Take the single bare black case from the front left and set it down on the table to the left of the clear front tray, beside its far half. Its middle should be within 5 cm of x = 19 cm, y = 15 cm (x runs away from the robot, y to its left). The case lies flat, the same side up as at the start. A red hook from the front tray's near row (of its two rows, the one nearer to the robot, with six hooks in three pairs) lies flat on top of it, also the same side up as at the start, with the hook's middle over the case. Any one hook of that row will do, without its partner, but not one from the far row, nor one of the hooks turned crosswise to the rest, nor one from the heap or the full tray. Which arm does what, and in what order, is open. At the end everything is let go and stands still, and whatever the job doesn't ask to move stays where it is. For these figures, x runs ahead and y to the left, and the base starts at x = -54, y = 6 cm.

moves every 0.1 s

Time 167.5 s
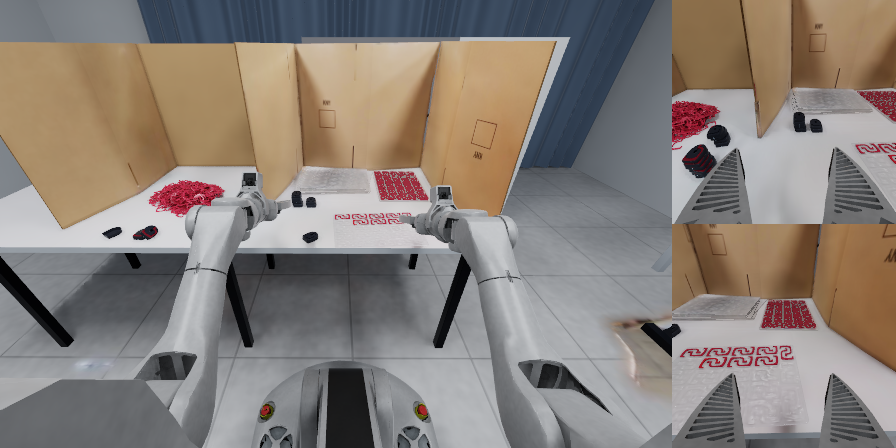C533 R568617438502548588600498498119e554590282 L446604442499541591600499501118e438589284 E500533

R491504493499498500462 B500500498 E499497
R481507486498495500462
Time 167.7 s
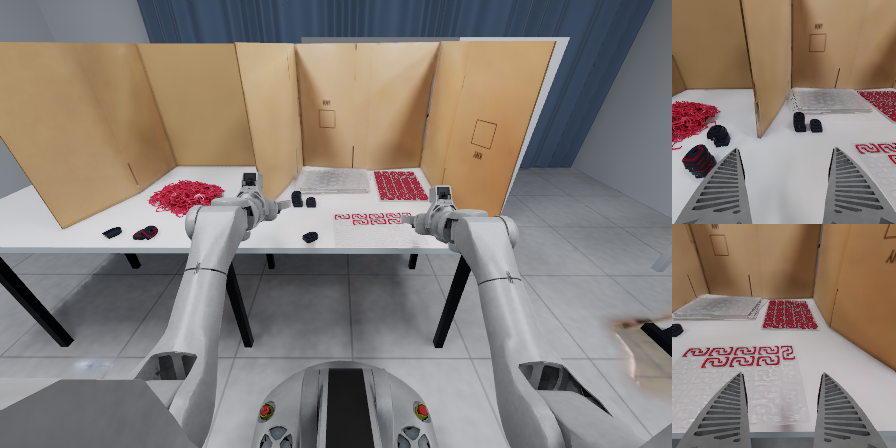C533 R566617436501548588600498500088e554591281 L446604442499541591600499501118e438589284 E500533

R469514476497492500482
R463518470496491500500
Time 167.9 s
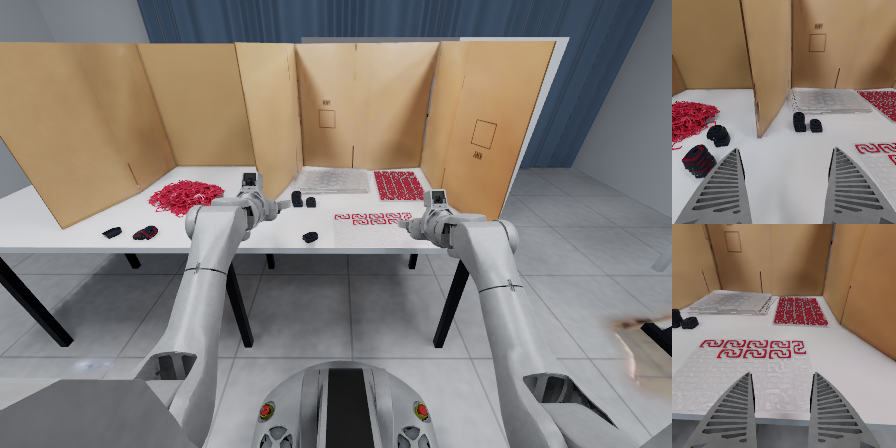C533 R560619432496549587600498506079e554592278 L446604442499541591600499501118e438589284 E500533

R459520467495491500500
R459520467495490500500
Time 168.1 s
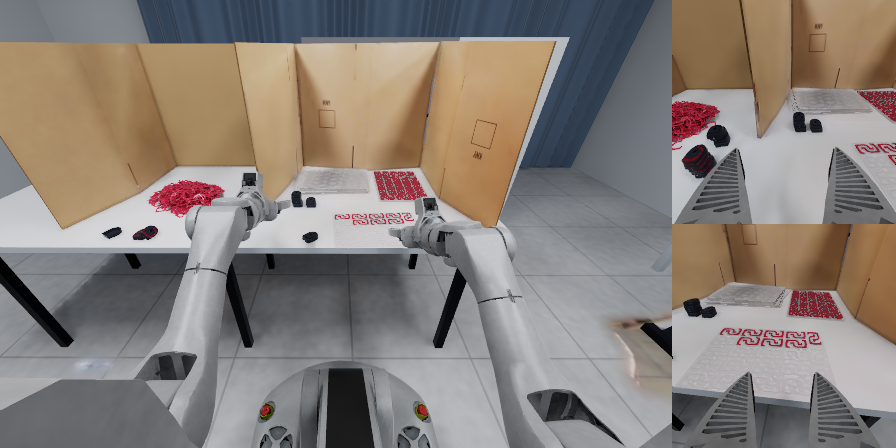C533 R551622426490552585599498513080e555594273 L446604442499541591600499501118e438589284 E500533

R459520467496489500500
R460520466496490499500
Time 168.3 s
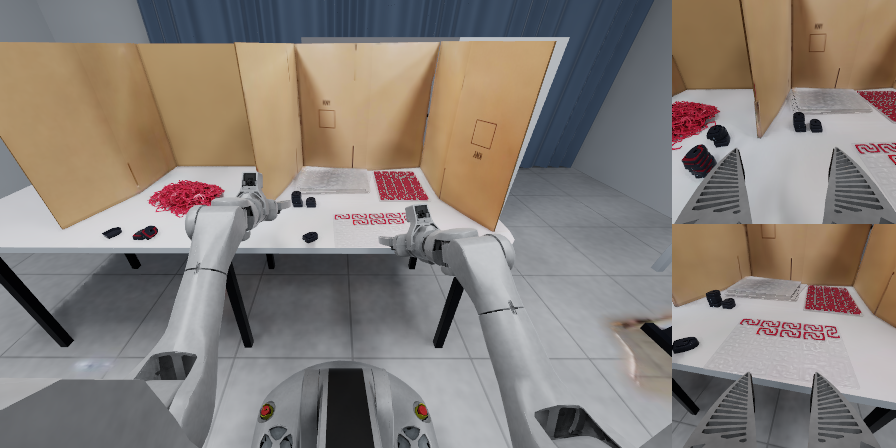C533 R543625419484554583598498520080e556595269 L446604442499541591600499501118e438589284 E500533

R462519468495491500500
R465517470495491500500
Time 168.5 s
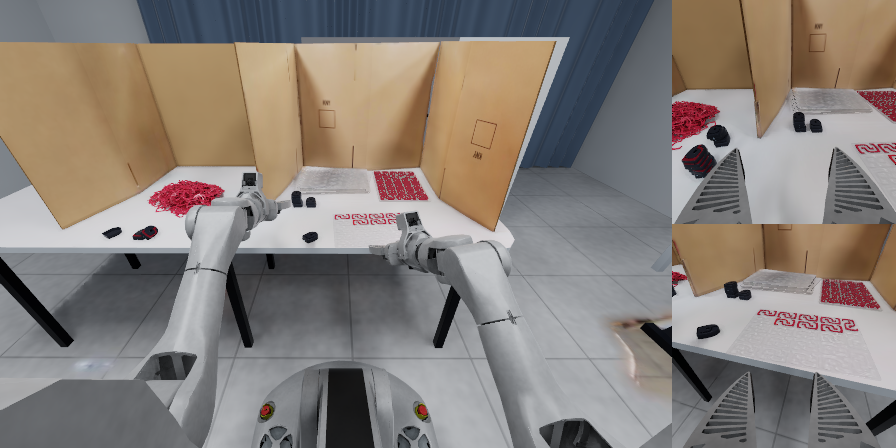C533 R535628413479556580596499527080e556596266 L446604442499541591600499501118e438589284 E500533

R474513477496492500500
R481510483497493500500
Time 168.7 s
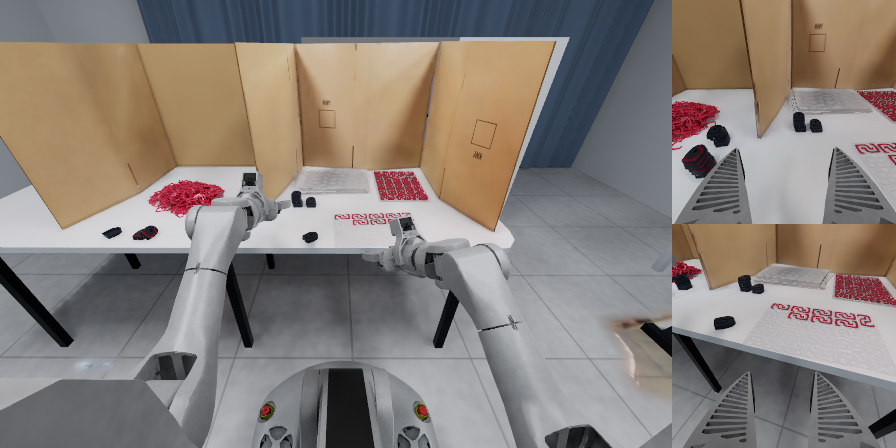C533 R530630409474558577595500532080e557597265 L446604442499541591600499501118e438589284 E500533

R490506491498496500500
R496504496
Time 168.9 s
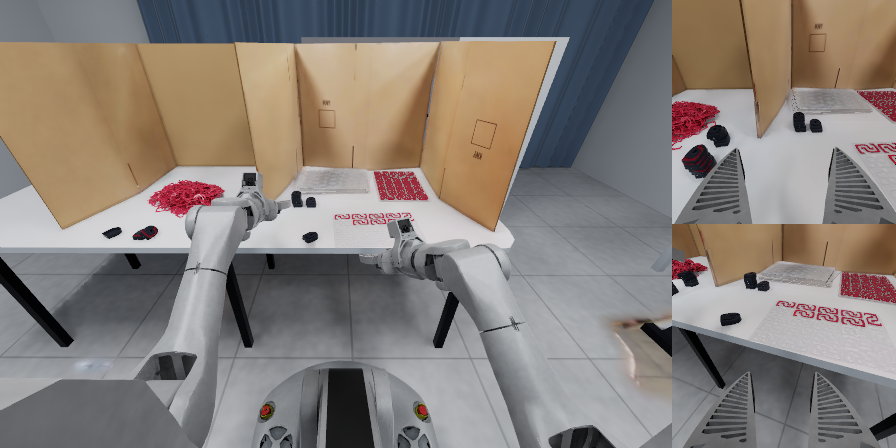C533 R529631408473559576594500534080e558597264 L446604442499541591600499501118e438589284 E500533

R498502498
R498502498
R498502498
R498502498
R498501499
R499501499
hold
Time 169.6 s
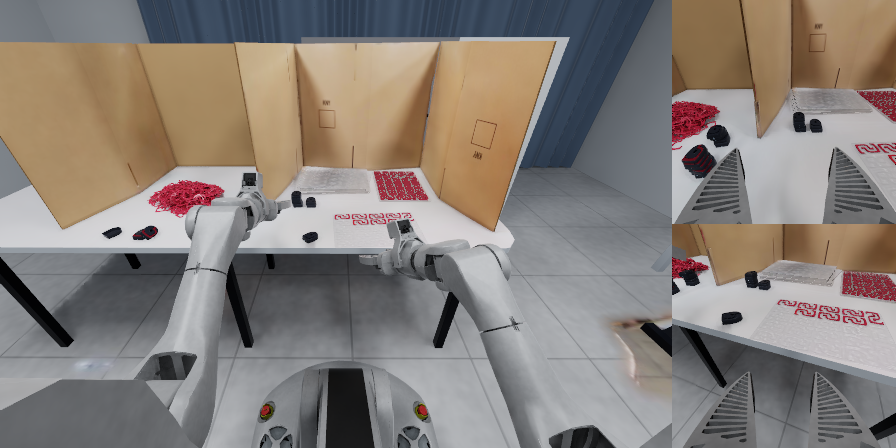C533 R529632408473559576594500534080e558597265 L446604442499541591600499501118e438589284 E500533

hold
B505501505
B509503511
B514504516
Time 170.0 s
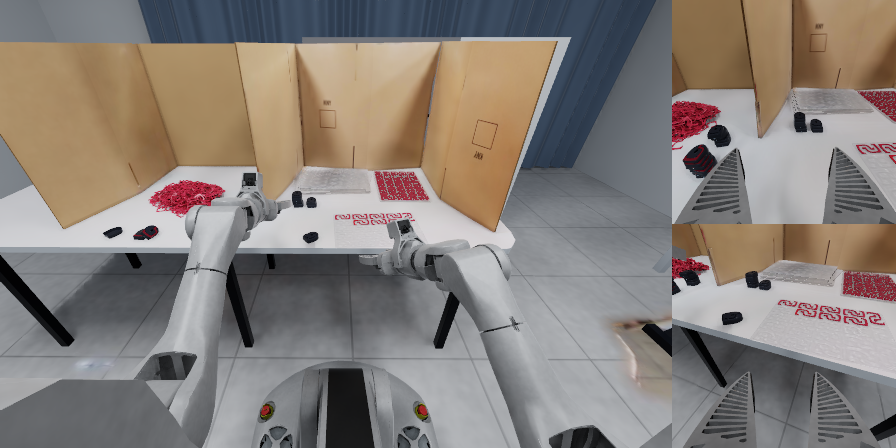C533 R528632408472559576594500534080e558597265 L446604442499541591600499502118e438589284 E500533

B518505518
B520506519
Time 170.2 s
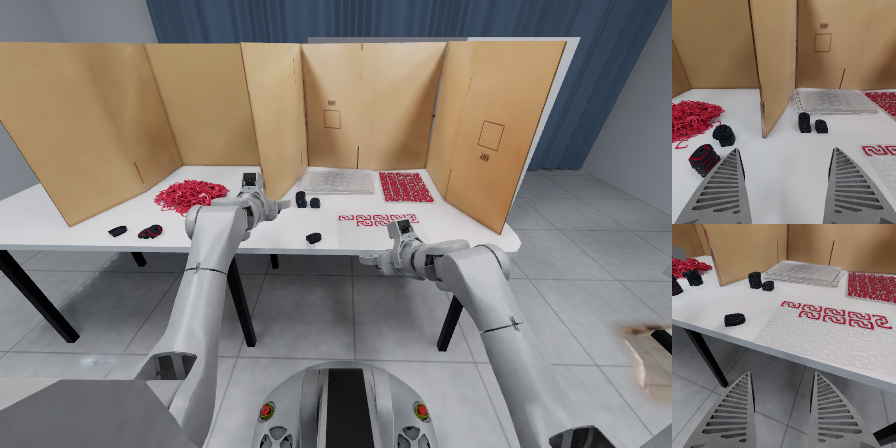C533 R529634410472559576594500534080e559599267 L447606444499541591600499501118e439591286 E500533

B521507519
B521507519
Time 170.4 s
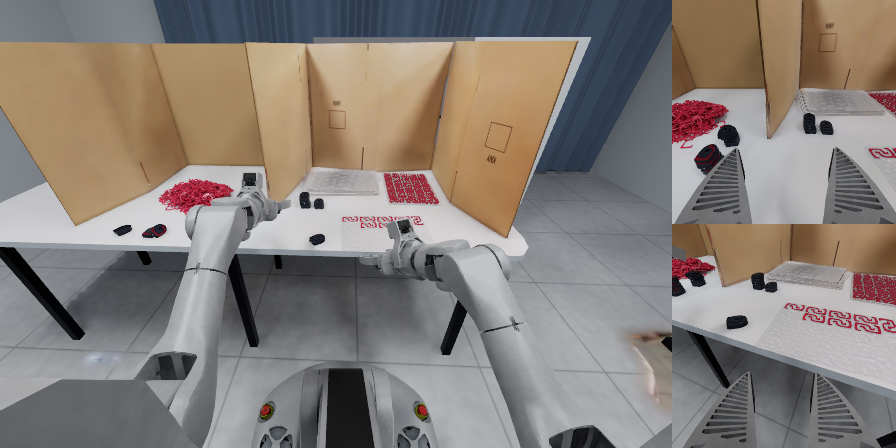C534 R529635407472559576594500535080e560601264 L447607441499541591600499502118e439592283 E500533

B521507519
B521507519
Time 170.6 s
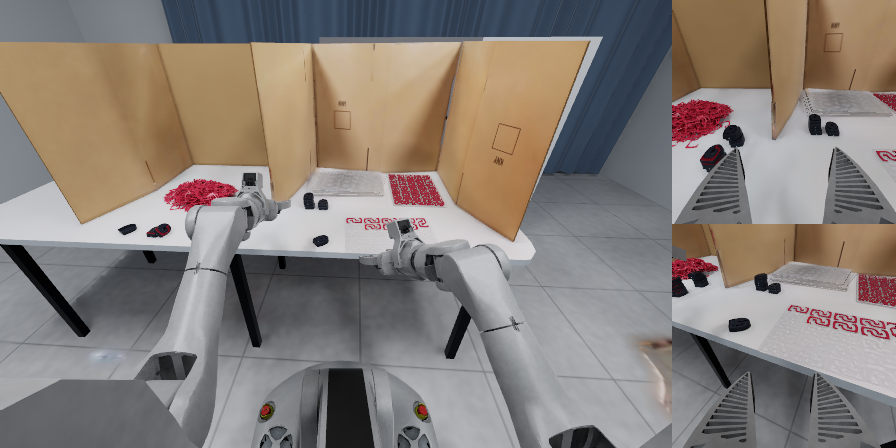C533 R528632407472559576594500535080e558598264 L445605440499541591600499502118e438590283 E500533

B521507520
B521507520
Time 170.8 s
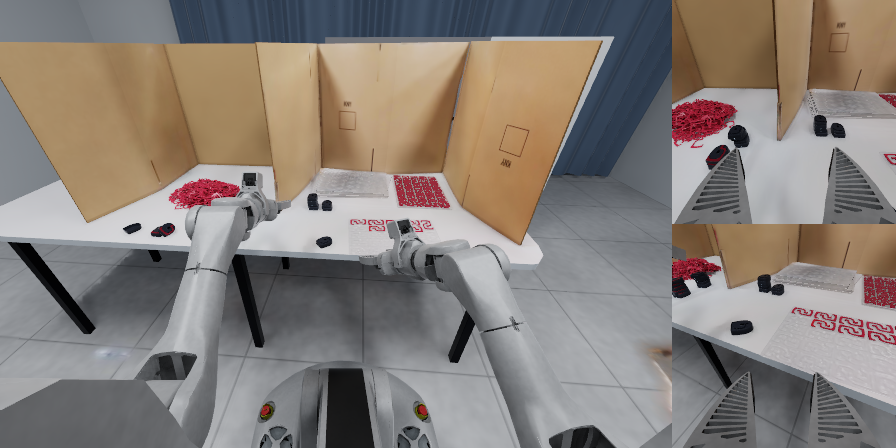C533 R527633409472559576594500535080e558598265 L445605442499541591600499502118e438590284 E500533

B521506520
B521506519
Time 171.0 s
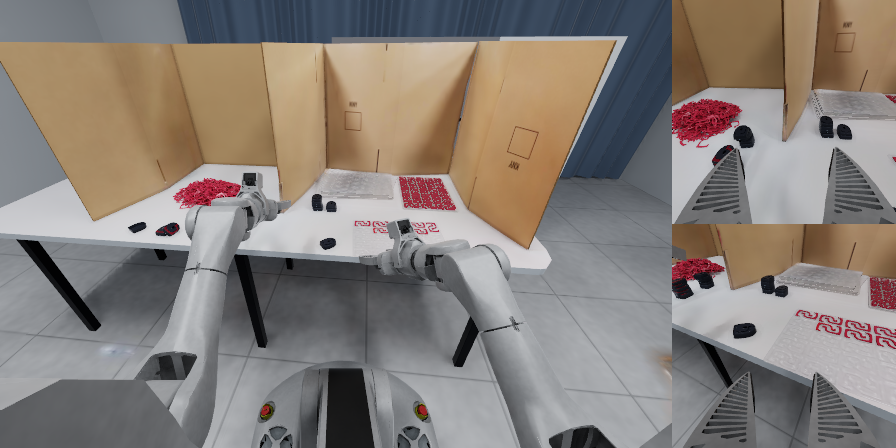C534 R529637409472559576594500535080e560602265 L447609442499541591600499502118e439594284 E500533

B521506519
B521507519
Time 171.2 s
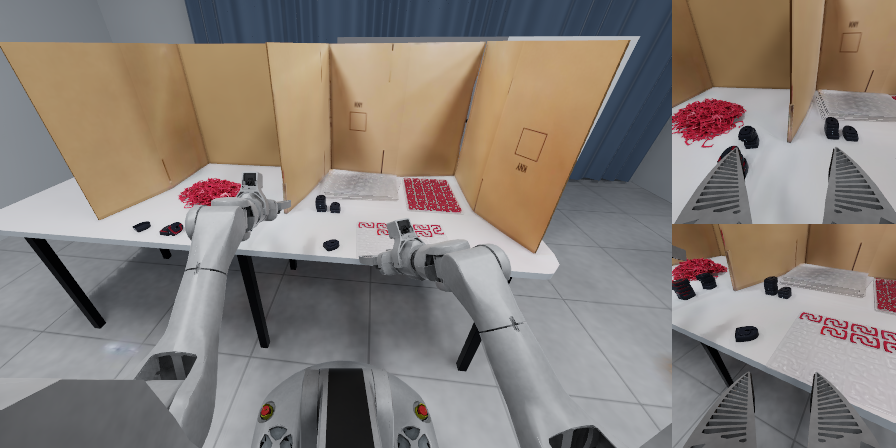C533 R528627411472559576594500535080e559593268 L446599445499541591600499502118e438584287 E500533

B521507519
B521507519
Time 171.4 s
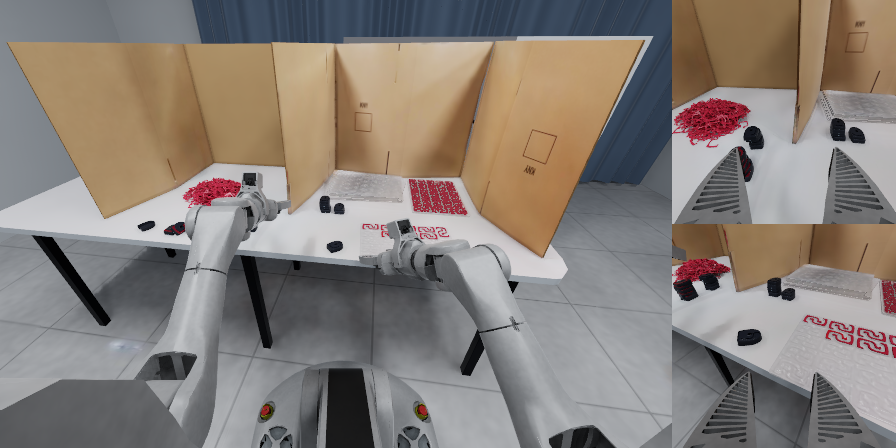C533 R530633411473559576594500534080e559599267 L448606445500541591600499501118e439591287 E500533

B521507519
B521506520
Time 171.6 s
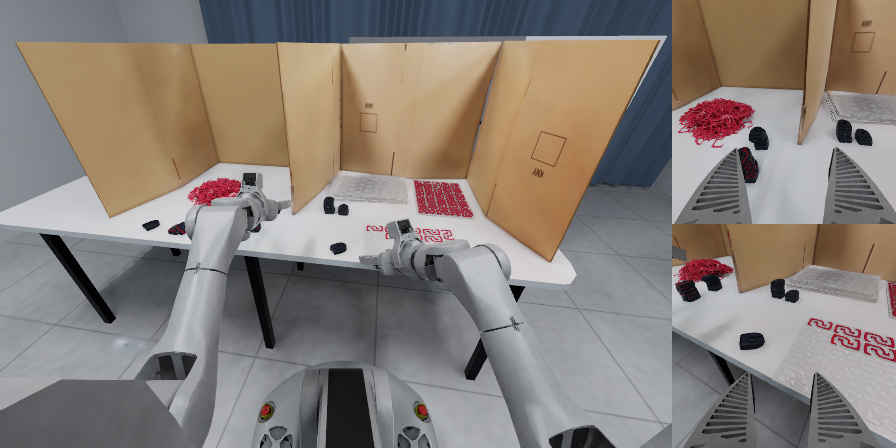C533 R530633411472559576594500534080e560599268 L447605444499541591600499501118e440590286 E500533

B521506520
B521506520
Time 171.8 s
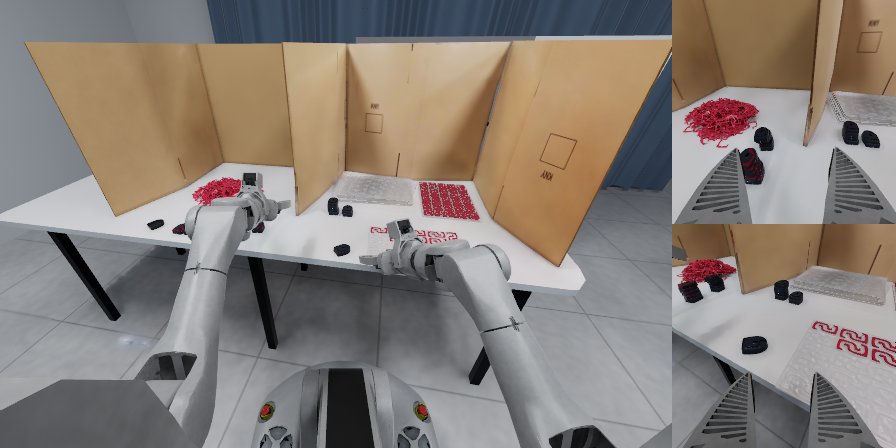C533 R529632410472559576594500534080e559598266 L447604443499541591600499501118e439589285 E500533

B521506519
B521507519
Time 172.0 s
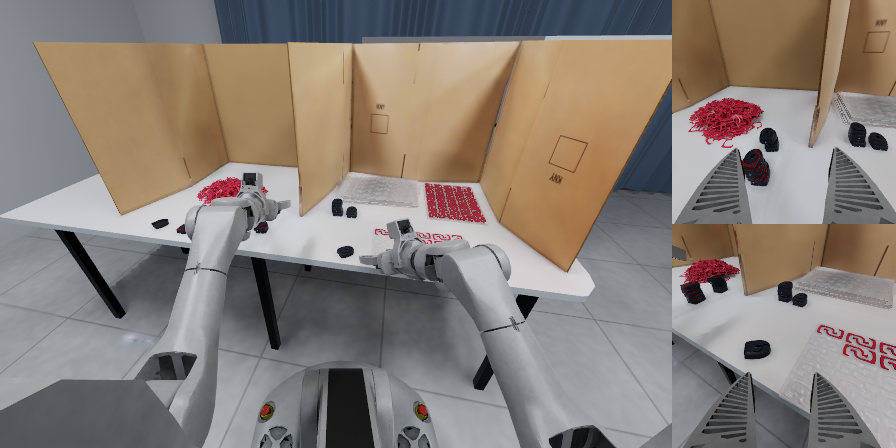C533 R530631410471559575593500536080e562597267 L447603442498541591600499503118e441588284 E500533

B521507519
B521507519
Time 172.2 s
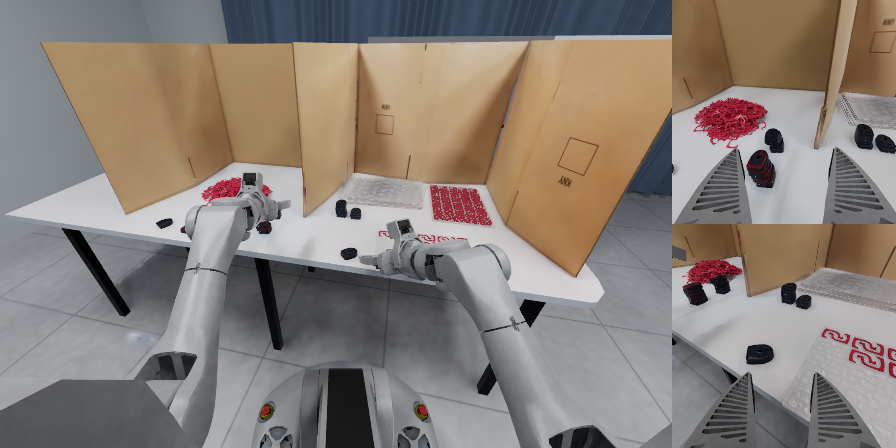C533 R530631410471559575593500536080e562597267 L447603442498541591600499503118e441588284 E500533

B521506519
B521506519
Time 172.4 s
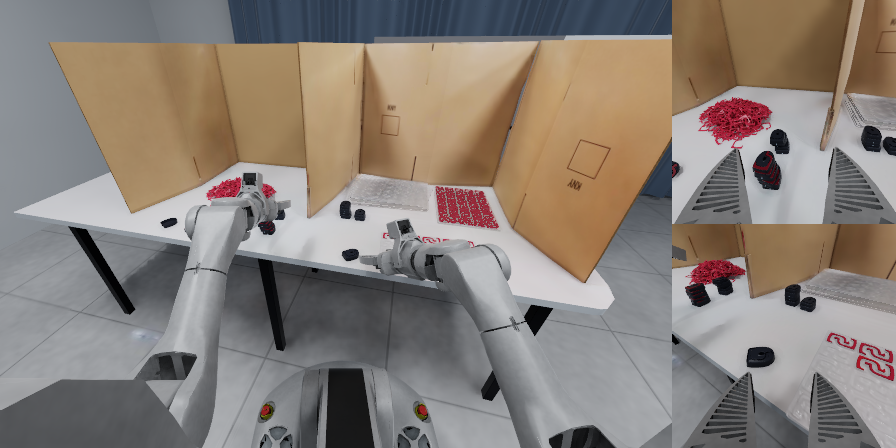C533 R527632409473559576594500534080e557597266 L445604443499541591600499501118e436589285 E500533

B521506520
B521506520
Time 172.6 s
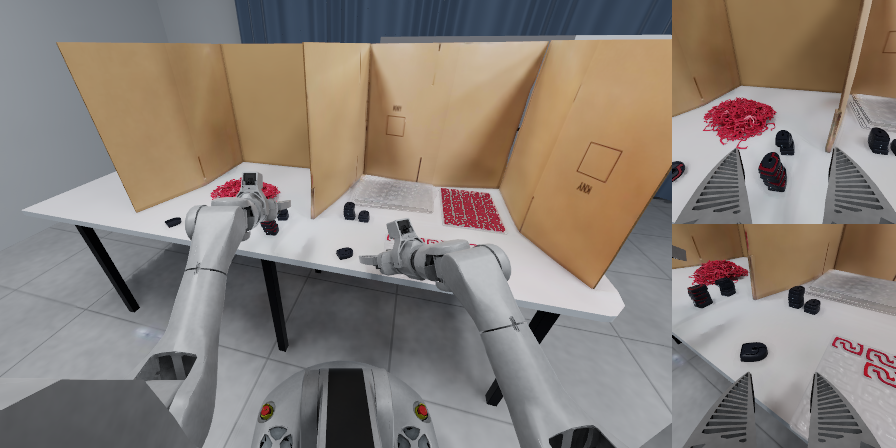C533 R528632409472559576594500534080e559598266 L446604442499541591600499502118e439589285 E500533

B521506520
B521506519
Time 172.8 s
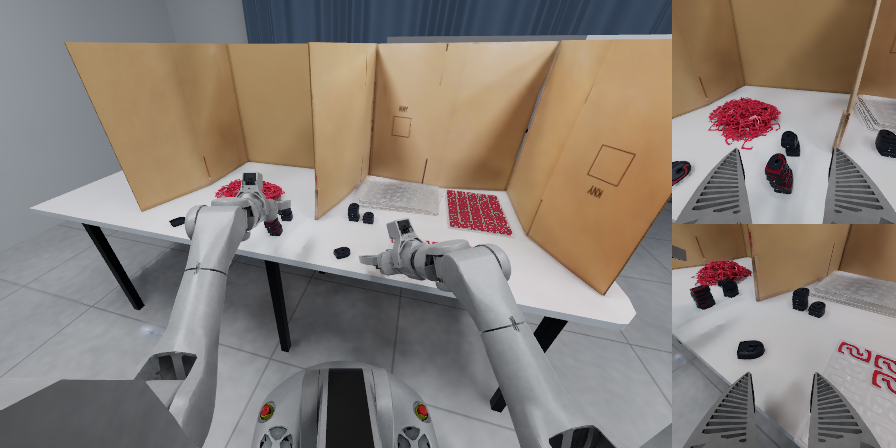C533 R530631409472559576594500534080e560597266 L448603443499541591600499501118e440589285 E500533

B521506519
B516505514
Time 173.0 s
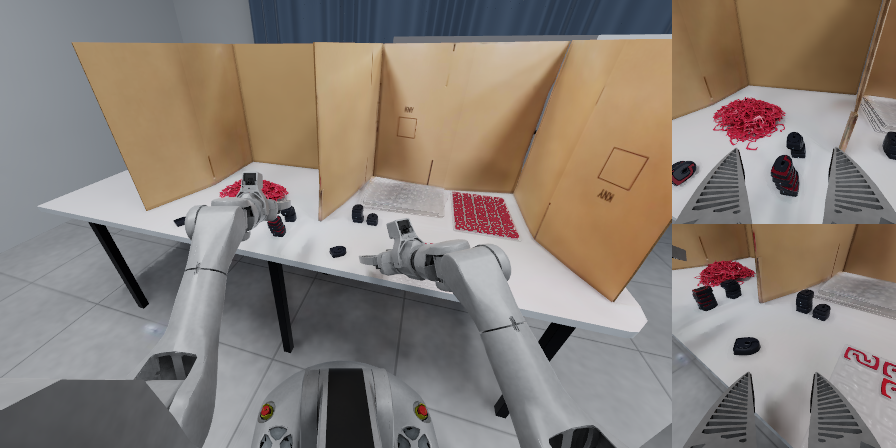C533 R525634410473559576594500534080e554600266 L443606444500541591600499501118e434591286 E500533

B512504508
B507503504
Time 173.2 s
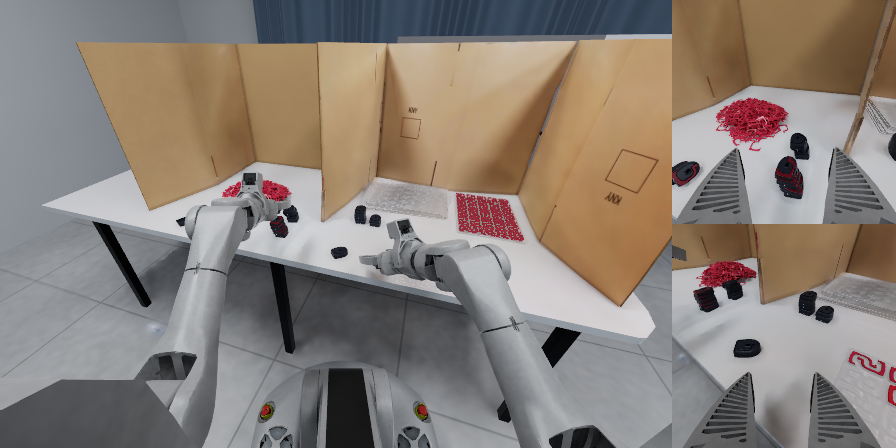C533 R529639409473559576594500533080e558605265 L447611443500541591600499500118e438596285 E500533

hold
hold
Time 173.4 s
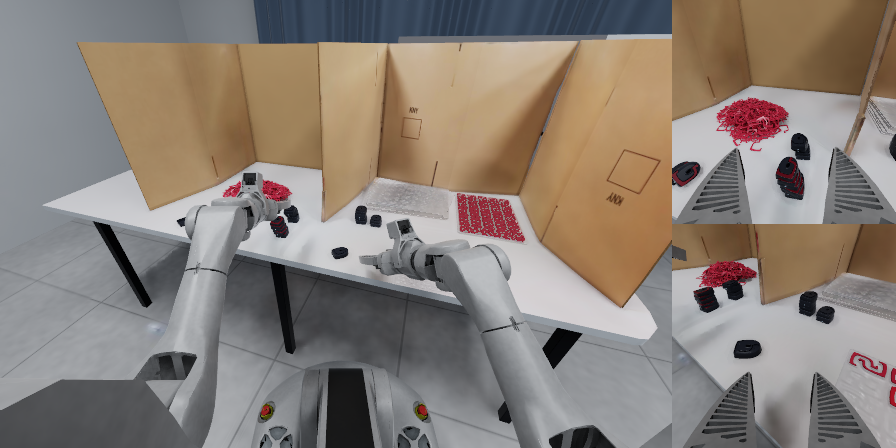C533 R530639409473559576594500533080e558605265 L448611443500541591600499500118e438596285 E500533

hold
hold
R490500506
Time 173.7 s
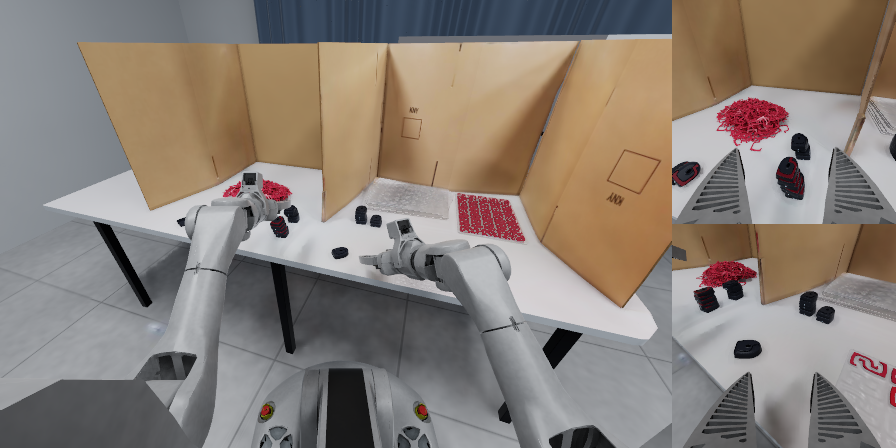C533 R529640409473560576594500534080e558605266 L448611443500541591600499500118e438596285 E500533

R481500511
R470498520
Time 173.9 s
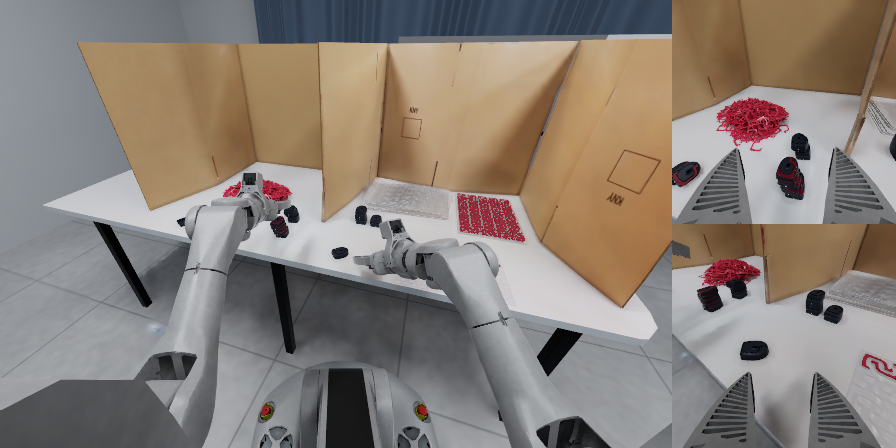C533 R524641411473560575594501534080e555604268 L448611443500541591600499500118e438597285 E500533

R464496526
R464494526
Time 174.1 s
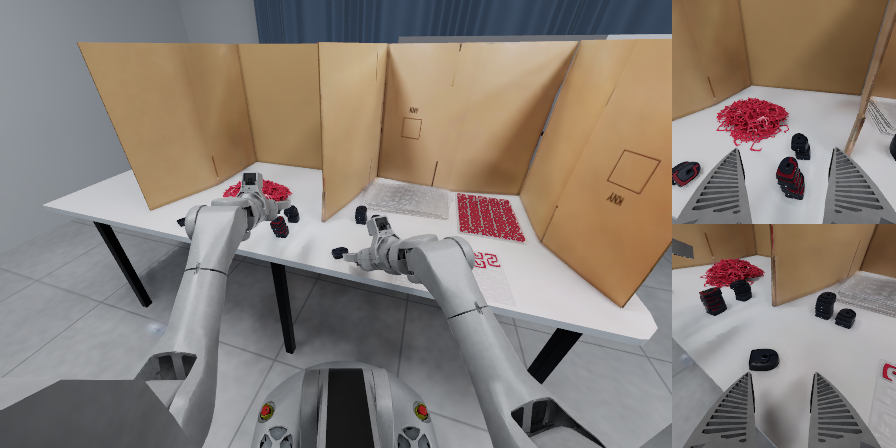C533 R516641415473560575594501534080e550602271 L448611443500541591600499500118e438596285 E500533

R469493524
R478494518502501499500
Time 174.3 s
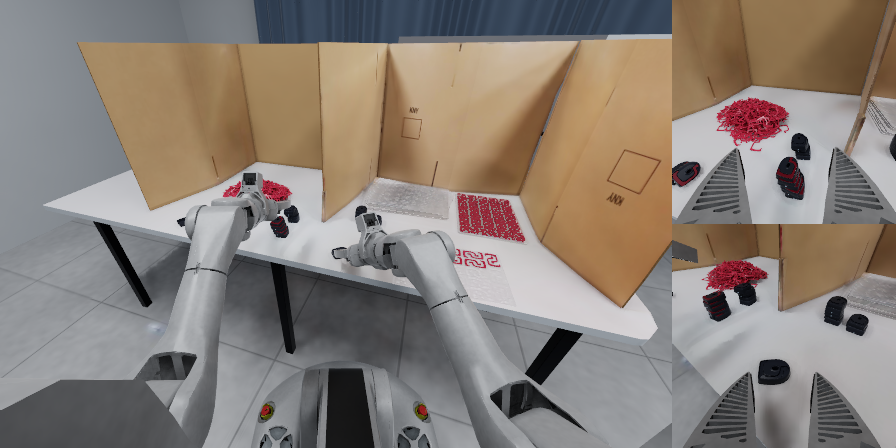C533 R510641419473560575594501534080e546600275 L448611443500541591600499500118e438596285 E500533

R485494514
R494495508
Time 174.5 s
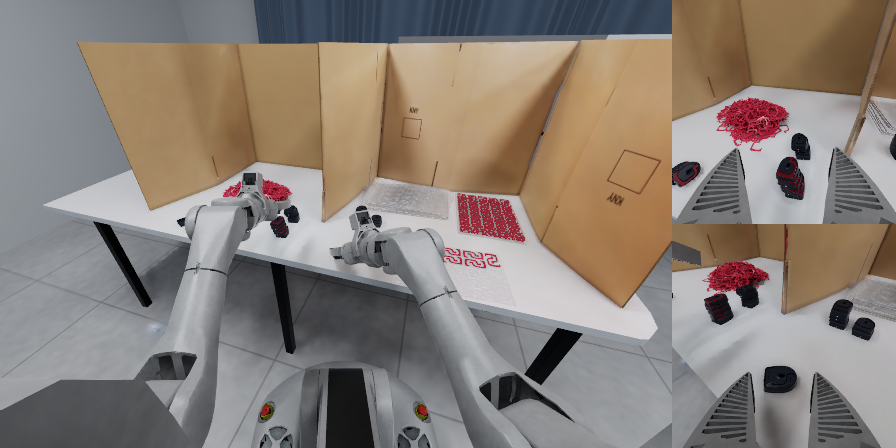C533 R507641420473560575594500534080e544599276 L448611443500541591600499500118e438596285 E500533

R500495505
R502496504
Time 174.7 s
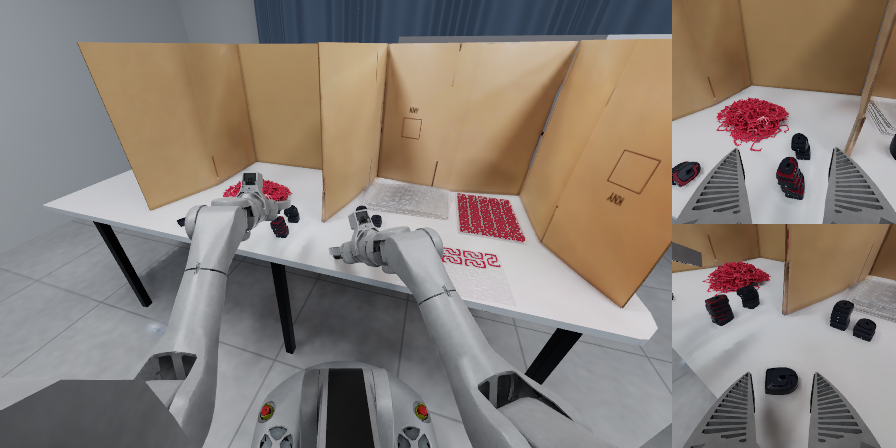C533 R507641420473560575594500534080e544598276 L448611443500541591600499500118e438596285 E500533

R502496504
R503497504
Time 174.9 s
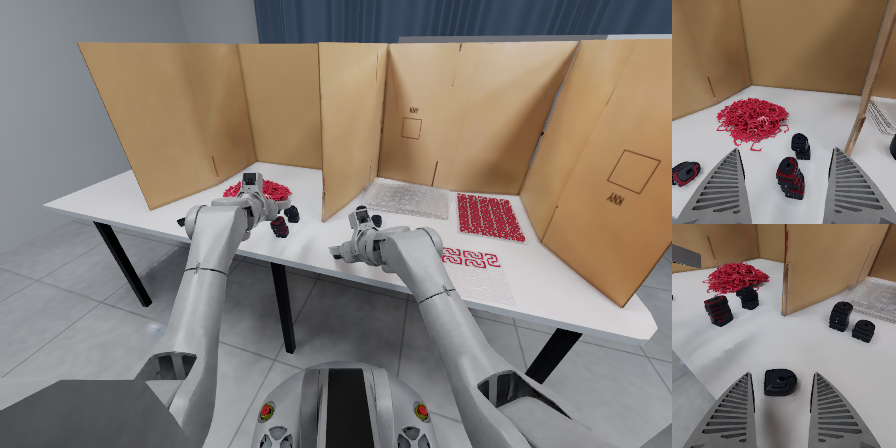C533 R507640421473559576594500533080e544598276 L448611443500541591600499500118e438596285 E500533

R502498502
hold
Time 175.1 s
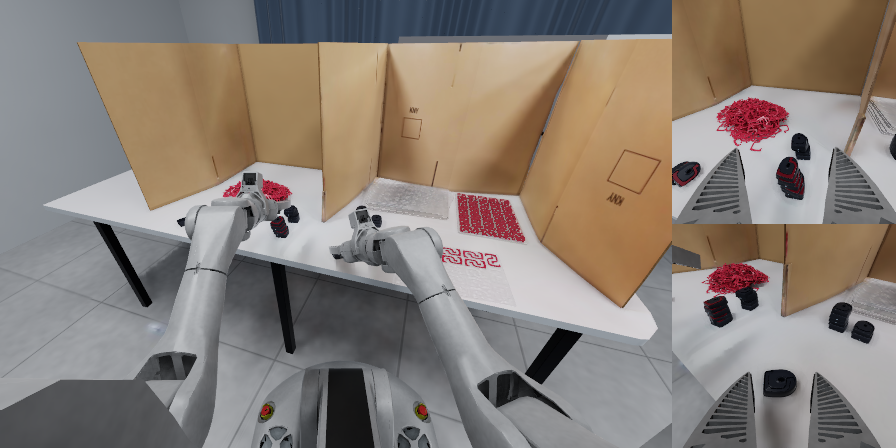C533 R507640421474559576594500533080e544598276 L448611443500541591600499500118e438596285 E500533

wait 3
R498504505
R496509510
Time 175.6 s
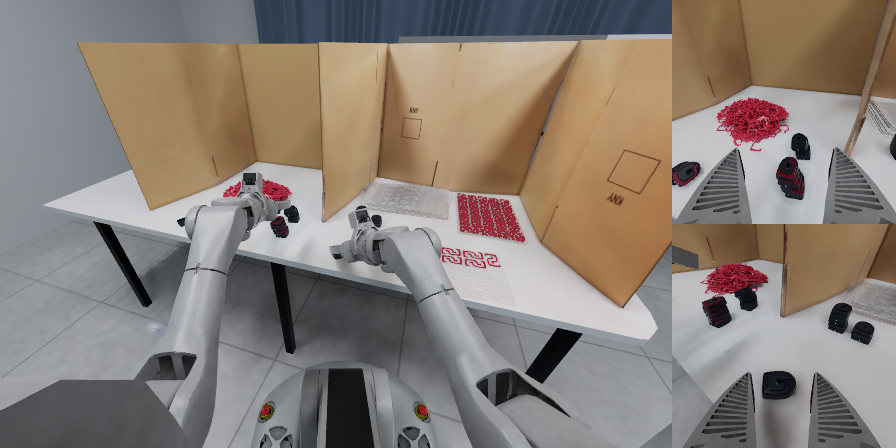C533 R507641423474559576594499533080e544598277 L448611443500541591600499500118e438596285 E500533

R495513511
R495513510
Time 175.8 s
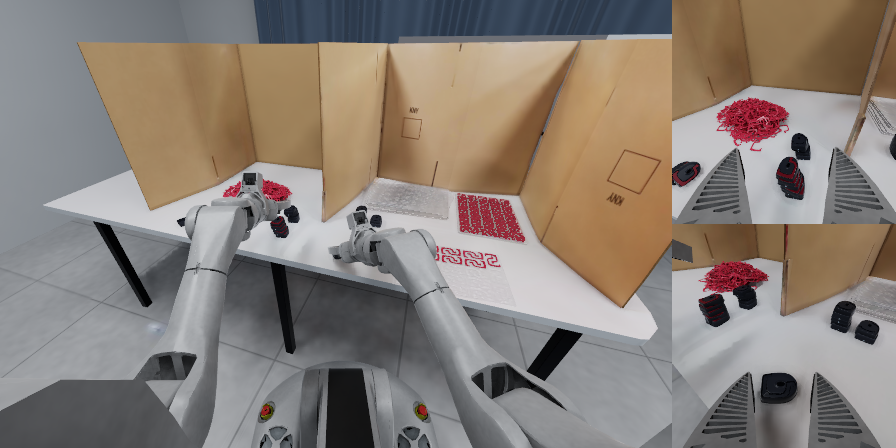C533 R506644425474559576594499533080e543597279 L448611443500541591600499500118e438596285 E500533

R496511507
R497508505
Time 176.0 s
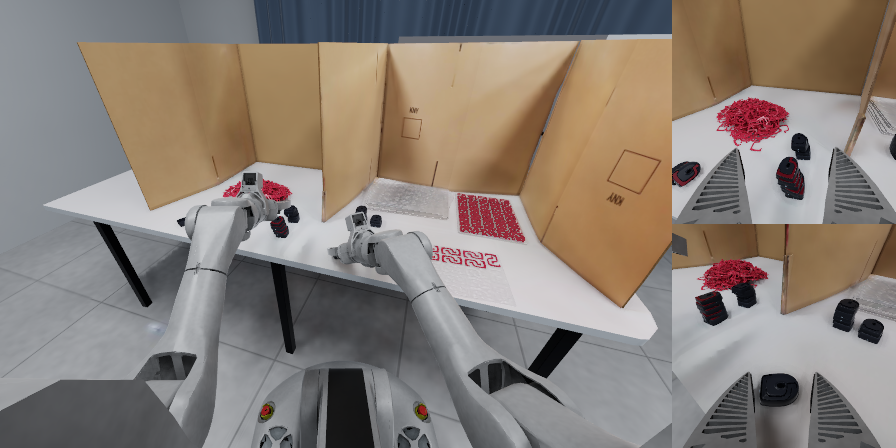C533 R505646426474559576594499533080e543597279 L448611443500541591600499500118e438596285 E500533

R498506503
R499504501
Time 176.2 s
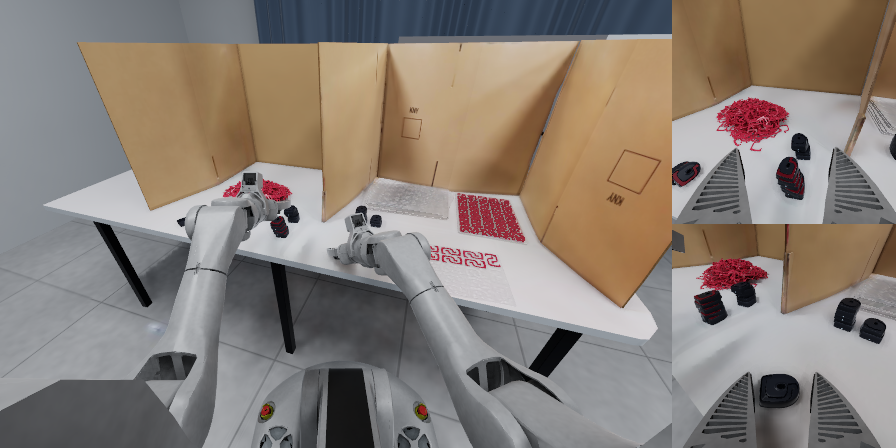C533 R505646427474559576594499533080e543596280 L448611443500541591600499500118e438596285 E500533

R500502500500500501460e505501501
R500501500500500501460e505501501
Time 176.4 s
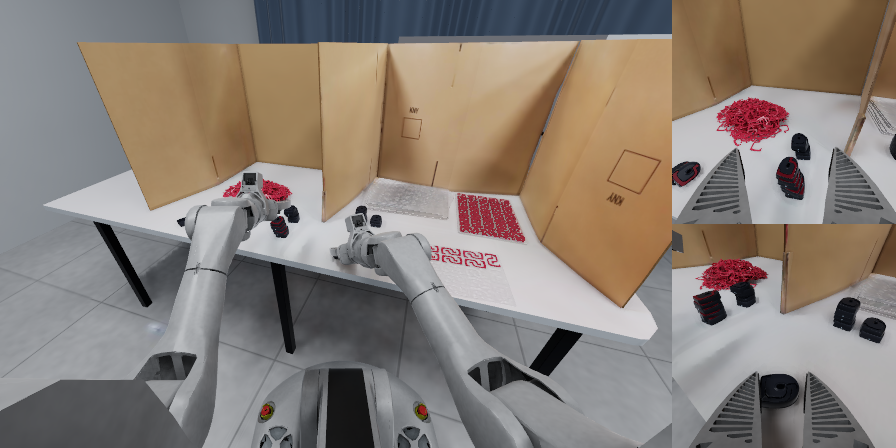C533 R505647427474559577594499533054e543597280 L448611443500541591600499500118e438596285 E500533

R499502499500499500480
R498501499500499500492
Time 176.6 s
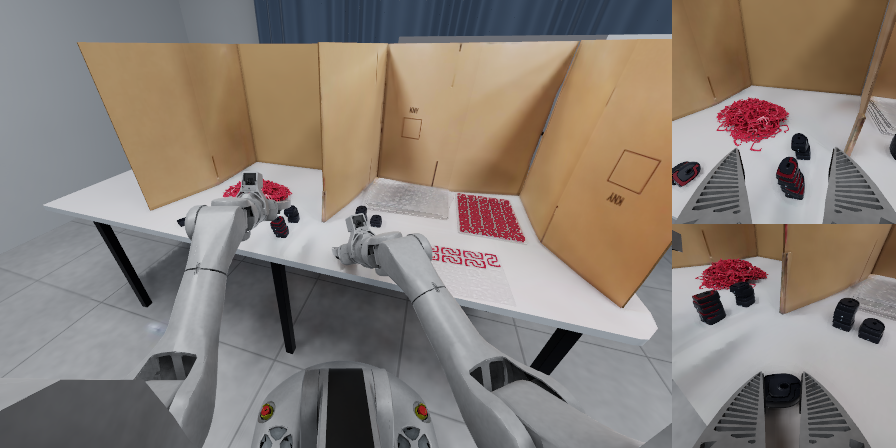C533 R506647427474559577594499533048e544597280 L448611443500541591600499500118e438596285 E500533

R497501499499499501492
R498501499499500501492
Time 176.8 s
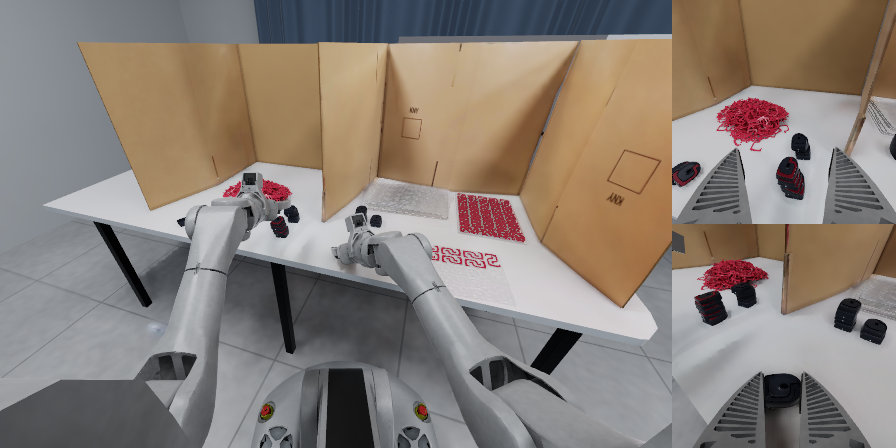C533 R505646427473559576594499534048e544597280 L448611443500541591600499500118e438596285 E500533

R500502499
R501503499
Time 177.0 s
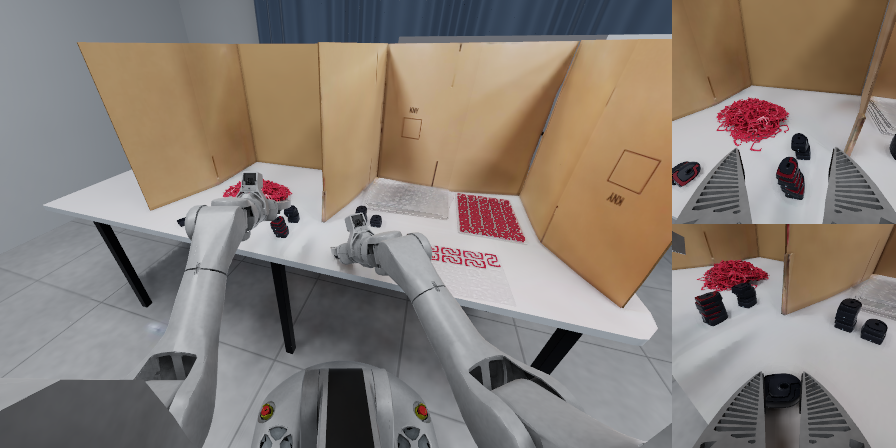C533 R505646427473559576594500534048e544597280 L448611443500541591600499500118e438596285 E500533

R501502499
hold
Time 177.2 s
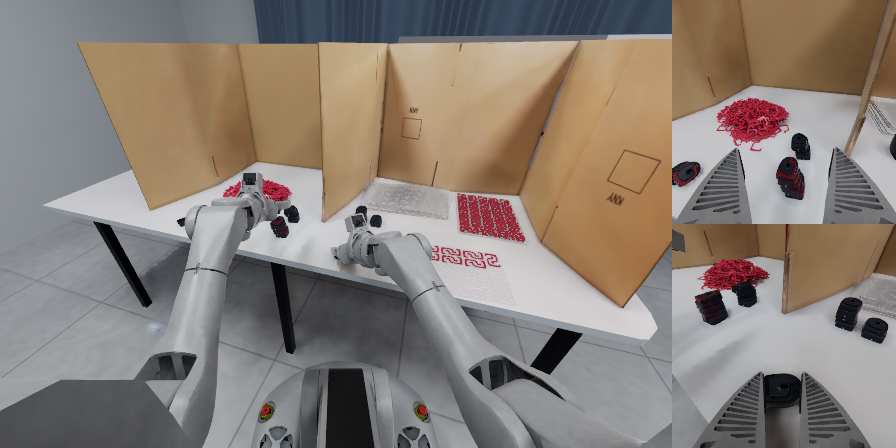C533 R505647427473559576594500534048e544597280 L448611443500541591600499500118e438596285 E500533

hold
hold
R504493502500501500460
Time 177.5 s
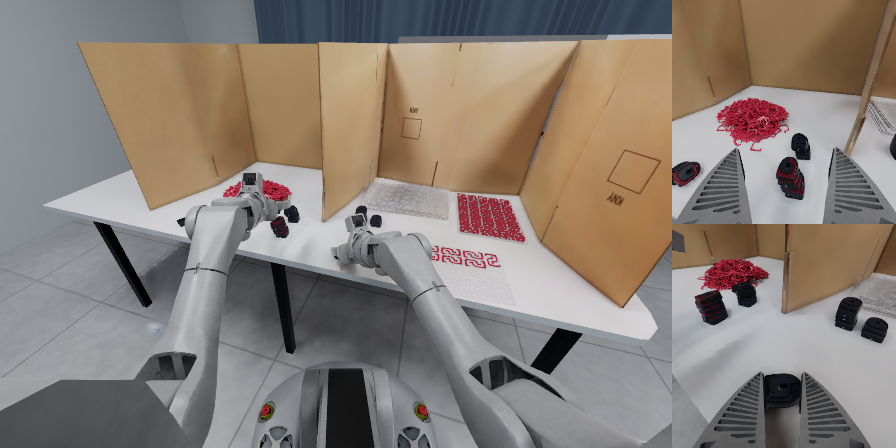C533 R505647427473559576594500533048e544596280 L448611443500541591600499500118e438597285 E500533

R507485503500503500490
R518479512501505500490
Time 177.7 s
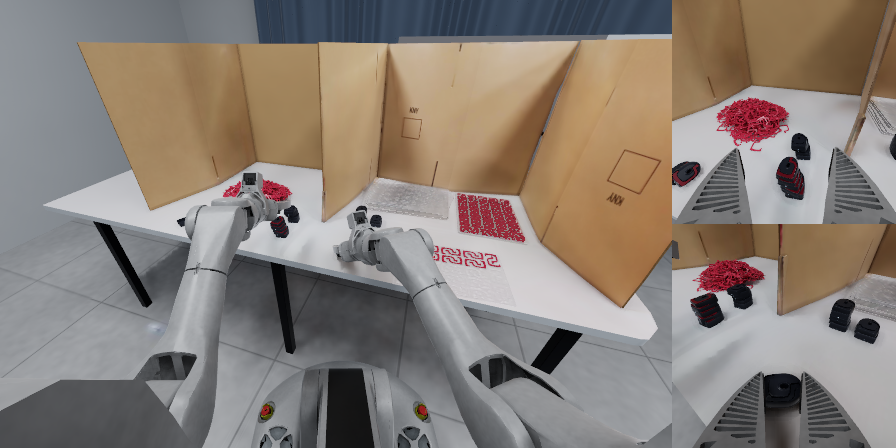C533 R508644428475559577595500531048e543596281 L448611443500541591600499500118e438597285 E500533

R528478519501507500490
R540482525501509500490
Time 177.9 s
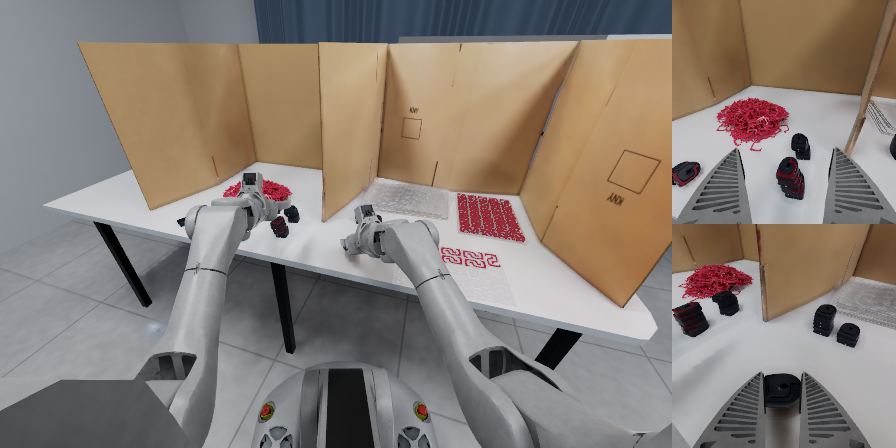C533 R515640432480559578597500525048e543595284 L448611443500541591600499500118e438597285 E500533

R545486529501509500490
R547493530500510499490
